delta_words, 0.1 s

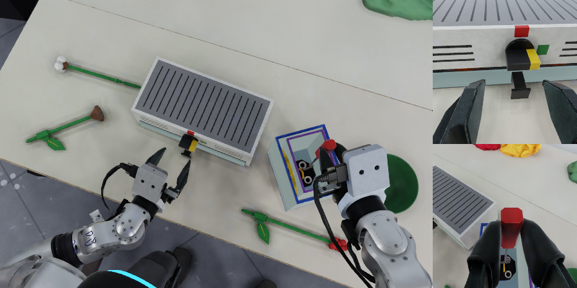R 169 592 152, -26 43 86, 96 0 29, 17. L -80 766 179, 44 27 86, 89 0 -46, 51. Camera 827, 0 96 26, 100 0 0

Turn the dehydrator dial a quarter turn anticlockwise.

R right 0 close 17 L right 8 up 5 near 7 tipaway 3 ccw 3 tipright 2 open 1
